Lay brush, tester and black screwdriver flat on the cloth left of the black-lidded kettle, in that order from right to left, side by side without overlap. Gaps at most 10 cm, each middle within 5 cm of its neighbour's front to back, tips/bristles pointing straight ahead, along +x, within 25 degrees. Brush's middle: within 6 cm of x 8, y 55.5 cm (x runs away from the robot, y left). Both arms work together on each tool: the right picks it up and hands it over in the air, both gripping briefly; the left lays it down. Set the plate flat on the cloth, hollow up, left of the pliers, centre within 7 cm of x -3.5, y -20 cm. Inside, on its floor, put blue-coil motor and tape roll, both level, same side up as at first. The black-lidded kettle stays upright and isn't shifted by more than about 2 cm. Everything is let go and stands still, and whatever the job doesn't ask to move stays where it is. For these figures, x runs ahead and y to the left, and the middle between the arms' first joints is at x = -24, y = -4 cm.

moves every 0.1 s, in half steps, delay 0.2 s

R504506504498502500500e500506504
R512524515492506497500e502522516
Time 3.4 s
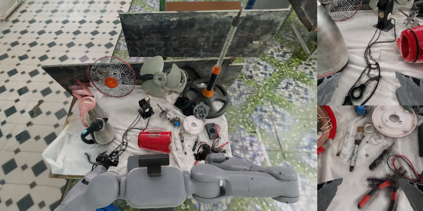C558 R561797338482584552595503530078e610684273 L414795338518556581597503476079e384704231

R521546532487512493500e502546534
R519564550483514490500e499566552
R508572561477516490500e490580571
R494570572473514491500e481584588
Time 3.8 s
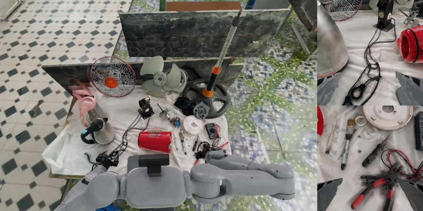C558 R566806343490589544598500522078e610691279 L414795338518556581597503476079e384704231

R471558585473510493500e467580605
R450542595473508493500e452574616
R423522597472502495500e437562620
R406500593472496497500e427548619
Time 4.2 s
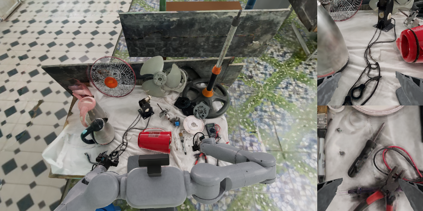C558 R564819355501597522599497511078e604705297 L414795338518556581597503476079e384704231

R398480586476492499500e422530610
R397468578480490502500e421518596
R407464565484488502500e429508579
R425466548490490501500e442502558
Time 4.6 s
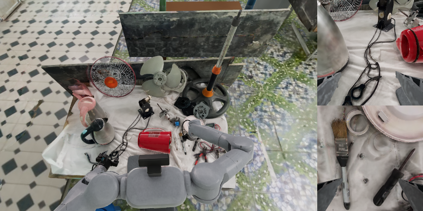C558 R544817371501600500599499516078e590713318 L414795338518556581597503476079e384704231

R450476531496494502500e464498534
R478488514e484498514
R495496506
hold
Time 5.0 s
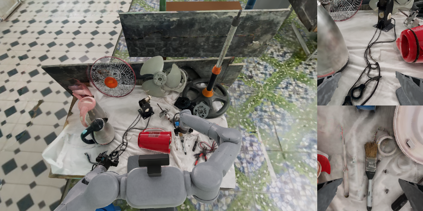C558 R536813376500600497598500519078e583713325 L414795338518556581597503476079e384704231

hold
hold
R500510500500500500460 L500500500500500500463
R500520500500500500460 L500500500500500500463
R500528496500500500474 L500500500500500500476
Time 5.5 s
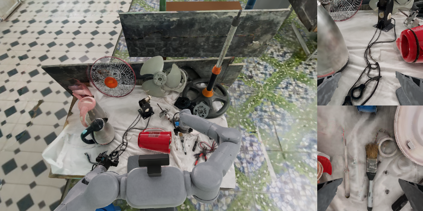C558 R536813376500600497598500519065e582714326 L414795338518556581597503476066e384704231

R500532496498502500493 L500500500500500500495e518514482
R500532496e487498513 Le520518478
R500532496e486496515 L496498504
R502526500
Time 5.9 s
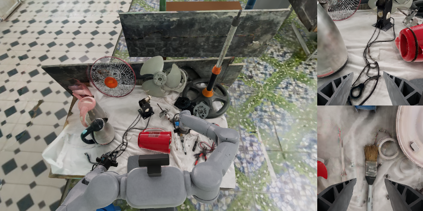C558 R536819375500600496598501518039e581715326 L414795337519557580597502476043e385705230

R502526502
R500530498 Le516512486
R500532496500502500500 Le520514482
R500530496
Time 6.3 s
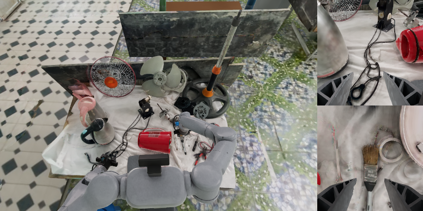C558 R536824376500600496598500519039e578716328 L414795337519557580597503475043e387706228

R500528496e485500510
R498518496e487494513
R500508502
R498506504 Le515510488
